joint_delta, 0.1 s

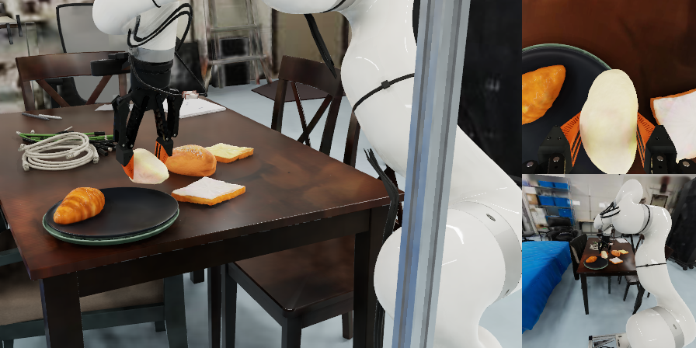R joints 12 -37 -98 0 -47 1, 737 153 90, 23 5 -97, 20 -98 0, 61. Camera -499 533 508, 84 -44 -32, -46 -89 0

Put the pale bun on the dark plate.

R507520546509526467460
